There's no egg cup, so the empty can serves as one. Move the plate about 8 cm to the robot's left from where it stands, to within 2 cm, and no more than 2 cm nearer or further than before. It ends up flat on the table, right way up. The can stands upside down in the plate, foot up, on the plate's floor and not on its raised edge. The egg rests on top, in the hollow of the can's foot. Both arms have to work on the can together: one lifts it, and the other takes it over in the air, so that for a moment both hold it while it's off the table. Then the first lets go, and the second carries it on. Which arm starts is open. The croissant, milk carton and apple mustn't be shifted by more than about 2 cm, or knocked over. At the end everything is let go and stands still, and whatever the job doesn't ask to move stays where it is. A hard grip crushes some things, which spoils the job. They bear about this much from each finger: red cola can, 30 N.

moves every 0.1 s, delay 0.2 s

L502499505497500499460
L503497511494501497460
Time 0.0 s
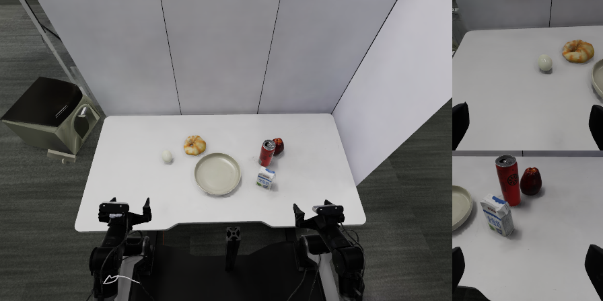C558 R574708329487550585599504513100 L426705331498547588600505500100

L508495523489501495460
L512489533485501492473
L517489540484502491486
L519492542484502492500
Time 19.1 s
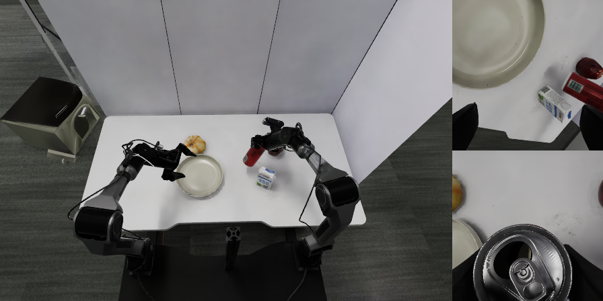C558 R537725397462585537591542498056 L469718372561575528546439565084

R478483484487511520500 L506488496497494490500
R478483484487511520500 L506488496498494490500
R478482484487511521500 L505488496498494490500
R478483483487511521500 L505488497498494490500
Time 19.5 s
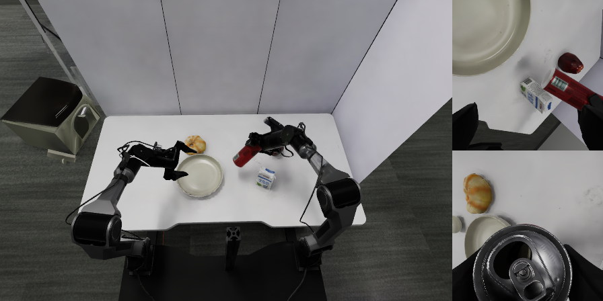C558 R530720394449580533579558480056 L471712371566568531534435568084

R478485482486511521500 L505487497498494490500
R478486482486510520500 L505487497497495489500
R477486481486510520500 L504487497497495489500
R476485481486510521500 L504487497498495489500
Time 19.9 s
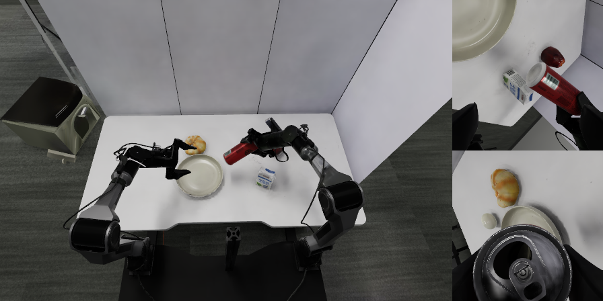C558 R524715391437571532561570463056 L472707371571560536522432570084

R476485481486510521500 L504486497498495490500
R476484483487511521500 L503486497498495489500
R477484484487511520500 L502487497498495490500
R479485485488510519500 L502489497498496491500
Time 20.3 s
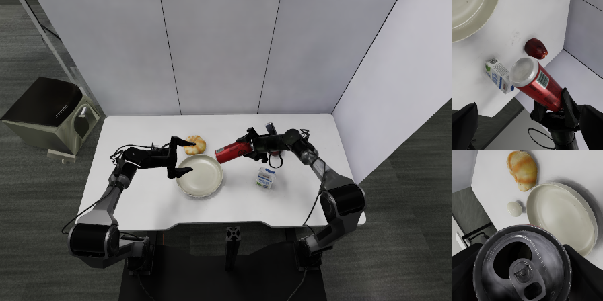C558 R517711387427561531539575446056 L473701371576552540510430571084

R484488488490507515500 L502493497498497494500
R487490489492506512500 L502497497498498495500
R488491489493505510500 L501499497498499496500
R489492489494504510500 L501500498498499497500
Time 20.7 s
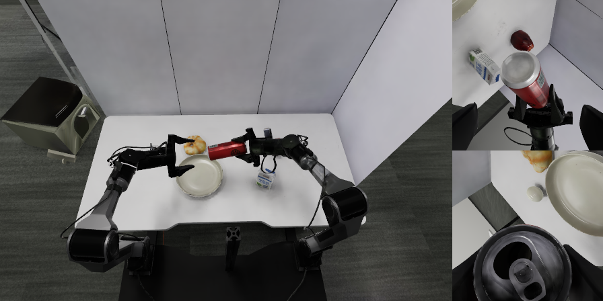C558 R512708384421552533522574436056 L474697371578546543502429571084

R490493490494504509500 L501500498498499497500
R491494491495503508500 L501501498
R491494491495502507500 L501501498
R491493491495502508500 L501501497498499498500
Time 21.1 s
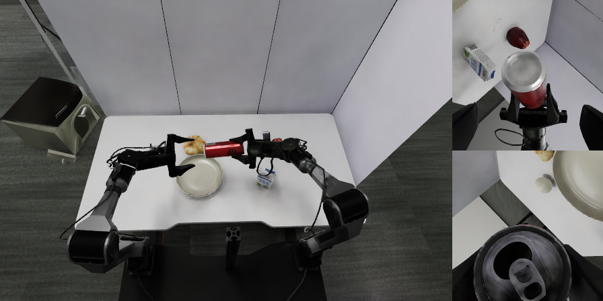C558 R509706383419547535512572431056 L474695371579543544499430571084

R492494491496502507500 L501501497
R494495492497501505500 L501502498
R497497493 L500504498
R498498494 L500505498
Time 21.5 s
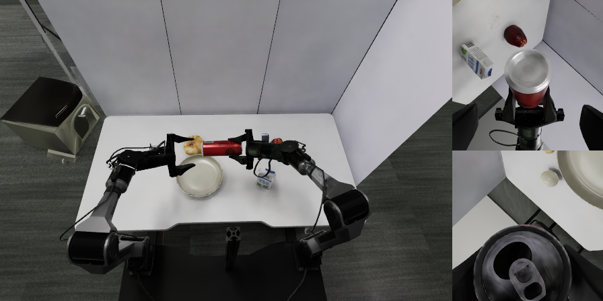C558 R508704382417543536504569428056 L474694371579542545497430571084

R498498494 L500505498
R497498494 L500504499
R498498494 L500502499
R498499496
